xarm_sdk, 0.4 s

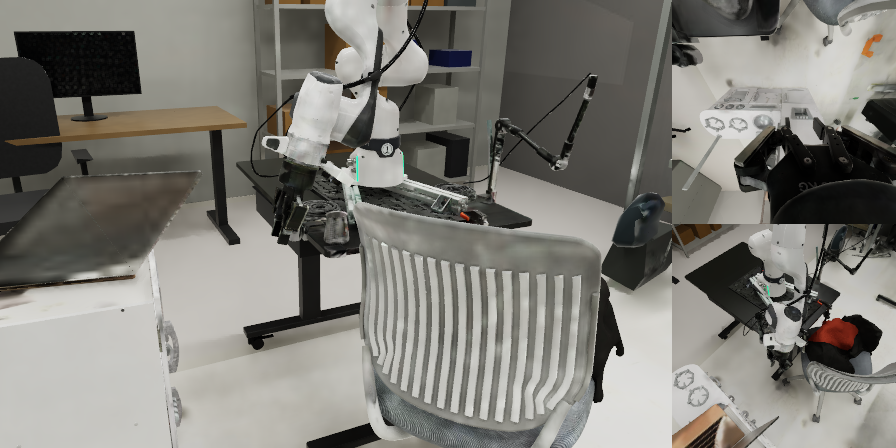R 400 388 204, 31 1 -95, -3 100 0, 45. Camera 662 1463 639, -32 -88 -35, -94 34 0
arm.set_servo_cartesian([399.8, 388.1, 203.7, 179.8, 18.1, -178.2])
arm.set_gripper_position(431)

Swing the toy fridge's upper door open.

arm.set_servo_cartesian([458.5, 402.1, 161.0, 180.0, 23.4, -185.5])
arm.set_gripper_position(427)
